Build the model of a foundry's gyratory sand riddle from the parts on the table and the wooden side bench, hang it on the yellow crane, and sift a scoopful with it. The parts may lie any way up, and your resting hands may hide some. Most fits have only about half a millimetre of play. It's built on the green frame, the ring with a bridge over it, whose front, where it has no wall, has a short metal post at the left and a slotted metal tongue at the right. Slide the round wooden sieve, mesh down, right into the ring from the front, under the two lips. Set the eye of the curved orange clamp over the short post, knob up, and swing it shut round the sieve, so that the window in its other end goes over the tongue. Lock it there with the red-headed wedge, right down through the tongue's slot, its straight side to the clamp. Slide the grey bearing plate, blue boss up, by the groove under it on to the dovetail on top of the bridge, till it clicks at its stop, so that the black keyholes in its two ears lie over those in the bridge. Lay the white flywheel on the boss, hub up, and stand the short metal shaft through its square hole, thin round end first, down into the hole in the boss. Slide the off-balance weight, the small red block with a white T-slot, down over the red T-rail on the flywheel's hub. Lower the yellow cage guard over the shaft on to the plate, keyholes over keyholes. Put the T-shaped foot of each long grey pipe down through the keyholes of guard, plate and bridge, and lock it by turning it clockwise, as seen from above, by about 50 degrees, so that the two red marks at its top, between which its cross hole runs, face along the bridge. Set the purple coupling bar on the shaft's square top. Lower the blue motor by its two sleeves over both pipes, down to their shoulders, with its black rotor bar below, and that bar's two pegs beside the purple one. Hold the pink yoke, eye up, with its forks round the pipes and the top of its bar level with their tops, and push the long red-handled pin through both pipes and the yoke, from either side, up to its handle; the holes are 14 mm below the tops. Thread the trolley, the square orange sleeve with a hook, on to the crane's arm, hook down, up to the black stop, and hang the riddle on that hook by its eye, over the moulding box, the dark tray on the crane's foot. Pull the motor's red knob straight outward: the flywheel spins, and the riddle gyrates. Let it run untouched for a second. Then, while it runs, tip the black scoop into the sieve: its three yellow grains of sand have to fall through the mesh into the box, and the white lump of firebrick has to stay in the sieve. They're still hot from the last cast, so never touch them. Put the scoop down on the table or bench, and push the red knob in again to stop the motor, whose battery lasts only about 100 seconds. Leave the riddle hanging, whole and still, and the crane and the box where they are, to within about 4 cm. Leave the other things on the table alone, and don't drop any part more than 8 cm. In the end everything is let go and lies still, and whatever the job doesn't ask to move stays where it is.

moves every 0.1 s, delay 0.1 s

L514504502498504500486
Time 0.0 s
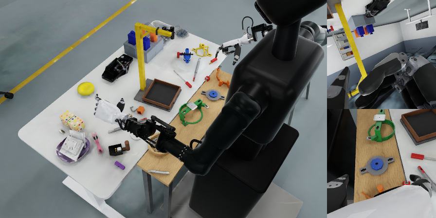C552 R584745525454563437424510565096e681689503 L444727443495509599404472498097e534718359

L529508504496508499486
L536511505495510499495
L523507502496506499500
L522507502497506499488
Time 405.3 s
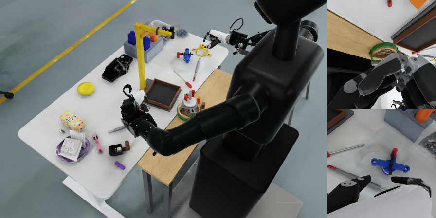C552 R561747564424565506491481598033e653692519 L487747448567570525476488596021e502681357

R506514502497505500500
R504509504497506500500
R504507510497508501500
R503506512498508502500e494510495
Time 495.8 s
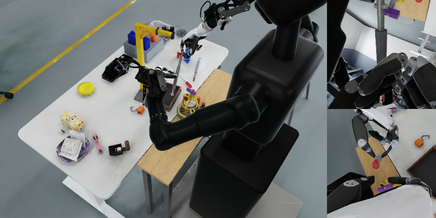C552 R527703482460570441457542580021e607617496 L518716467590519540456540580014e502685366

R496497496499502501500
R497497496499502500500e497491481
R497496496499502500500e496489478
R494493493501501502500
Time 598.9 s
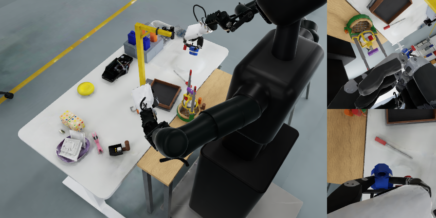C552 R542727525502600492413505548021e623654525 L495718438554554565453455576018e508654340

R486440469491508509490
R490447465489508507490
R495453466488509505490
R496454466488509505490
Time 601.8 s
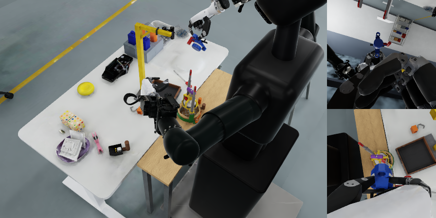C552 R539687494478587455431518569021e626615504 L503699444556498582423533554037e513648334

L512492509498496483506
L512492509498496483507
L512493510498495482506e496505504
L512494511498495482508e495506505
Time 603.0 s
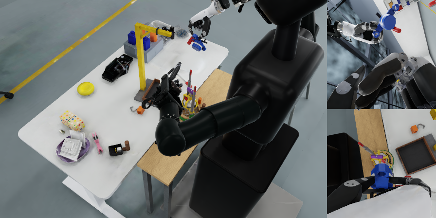C552 R539687494478587455431518569021e626615504 L517694457520472594463586534052e506651343

L516501515498495482500
L517501516499495482500
L518503516498495482500
L519503517498495482500
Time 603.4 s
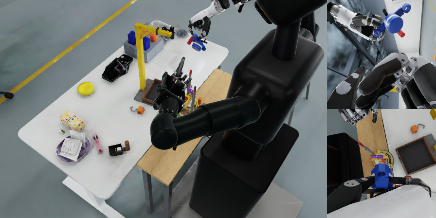C552 R539687494478587455431518569021e626615504 L523694464504471596485594530053e503654349

L520503517498496483500
L520504517498496483500
L519503518498495482500e493519521
L519504519498495482500e494521522
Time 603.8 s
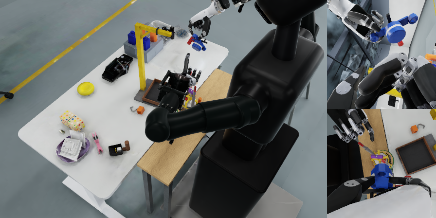C552 R539687494478587455431518569021e626615504 L530695471489475596508596526053e500658358

L519504519499495482500
L518504517499495483500
L516503515499496486500
L513503512499497489500
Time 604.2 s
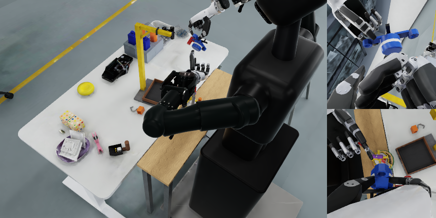C552 R539687494478587455431518569021e626615504 L536697478476481595530592526053e498666366

L507501507500499494500
L505501506500499495500
L506501507500498494500
L507501506500498494500
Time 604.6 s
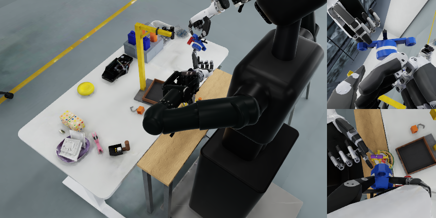C552 R539687494478587455431518569021e626615504 L539698481471485595539589526053e498669370

L506500506500499495500
L505500506500499495500
L505500506500498495500
L505501505499498495500
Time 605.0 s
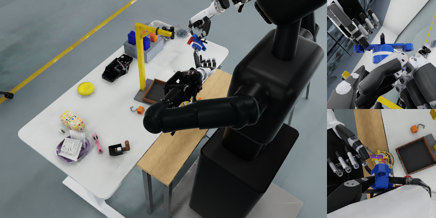C552 R539687494478587455431518569021e626615504 L542699483468488594545585526053e498672373

L503500503
hold
hold
hold
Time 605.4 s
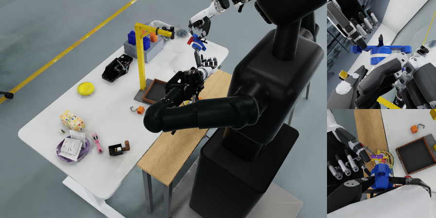C552 R539687494478587455431518569021e626615504 L542699484467490594547584526053e498673375

hold
L498499505
L495498509
L496497510
L497498509
L498499508500501501500
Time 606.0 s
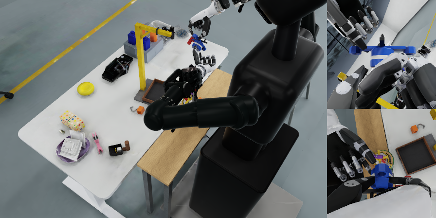C552 R539687494478587455431518569021e626615504 L541698487466489593547584527053e498673377

L499499505
L499498504
L499499506
L499499507
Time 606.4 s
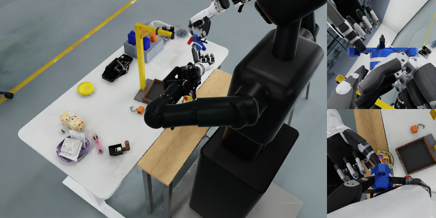C552 R539687494478587455431518569021e626615504 L540698490467489594547584526053e498672378

L499499506
L500499503500501500460
L501499501500501500460
L501499500500501500462
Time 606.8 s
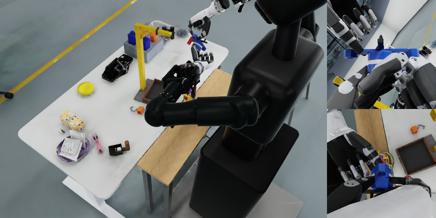C552 R539687494478587455430518569021e626615504 L539698492467490594547584526043e498672380

L501499500500500500462
L501499500500500500462
hold
hold
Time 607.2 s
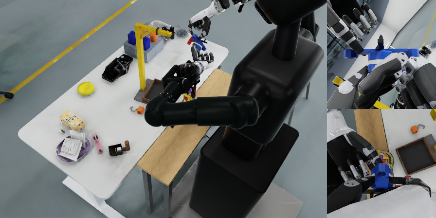C552 R539687494478587455430518569021e626615504 L539698492467490594547584526043e498672380

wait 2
R500500500500500500519
R500500499500500500519
R503491504500500500513
R504482508e511489487
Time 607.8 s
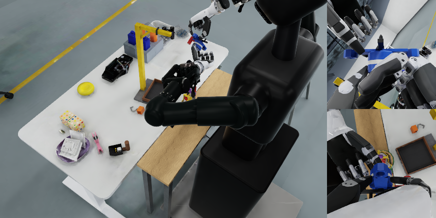C552 R540687495479587455430519569029e627614503 L539698492467489594547585526043e498672380

R503476511e514486484
R501472507
R501483504
R500493502
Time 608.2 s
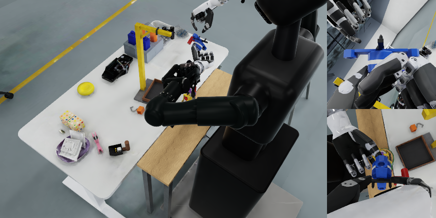C552 R542680499479587455430519569030e631611500 L539698492467489594547584526043e498672380

hold
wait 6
L493495489503504506490
L486490477506507513490
L483493477506508516490
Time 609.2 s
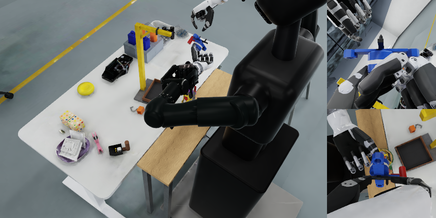C552 R542679499478587455431518570031e632611500 L538696489472484595543586527043e498671377

L489496482505509516490
L490498486506508515490
L490498488506508515490
L491500488506508516490
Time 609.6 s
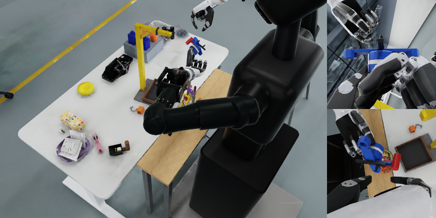C552 R542679499478587455430518569031e632611500 L534695482490471595526592530043e498666368

L492499489506508516490
L493499490506508515490
L493498491506508515490
L493500491506508515490
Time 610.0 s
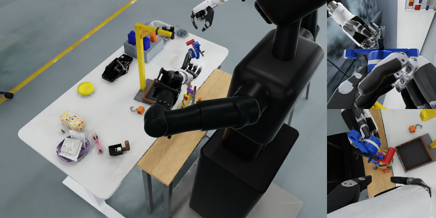C552 R542679499478587455430518569031e632611500 L532694477510463592509593537043e498663363

L494500491506508516490e501500492
L494500492506508516490e501500493
L494499493506508515490
L495500493506508515490
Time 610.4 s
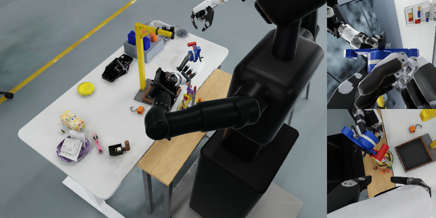C552 R542679499478587455430518569031e632611500 L531695474531459586493589545043e499662361

L495500493507508515490
L496500493507508515490
L496500494506508516490
L496500494506508516490
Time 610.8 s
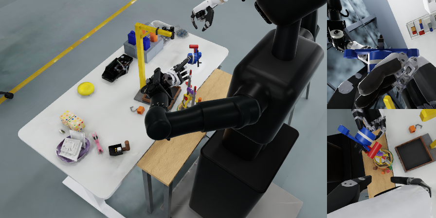C552 R542679499478587455430518569031e632611500 L530695470551461577480581555043e499660360

L496500494506508515490
L496500495507508515490
L497500496507508516490
L497500496506508515490
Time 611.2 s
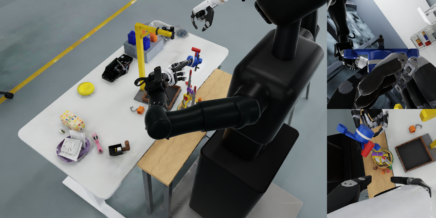C552 R542679499478587455430518569031e632611500 L530696468569468565471570565043e499659360

L498500497507508515490
L498500497507508515490
L499500497507509515490
L499500498507509516490
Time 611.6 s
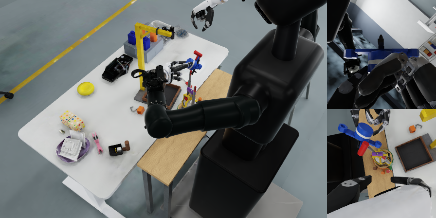C552 R542679499478587455430518569031e632611500 L529697466582480553465557575043e499658360

L501500499507508515490
L502500499507509515490
L503501498507509515490
L502500499507509515490e500504501
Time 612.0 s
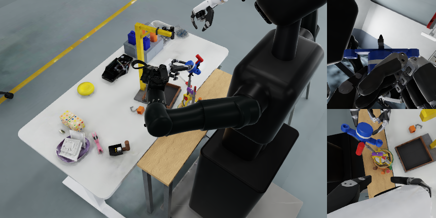C552 R542679499478587455430518569031e632611500 L530699465591497541464541584043e499657361

L503500499507509515490e500504501
L504501500507509515490
L505502500507509515490
L506502501507509515490
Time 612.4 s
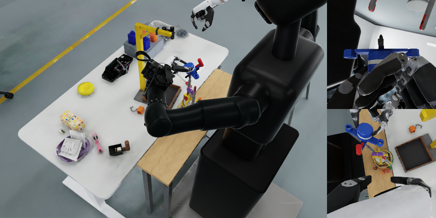C552 R542679499478587455430518569031e632611500 L530701464594515529468525591043e499658361

L506502502507509514490
L507502503507510514490
L507502504507509515490
L508501504506508512490
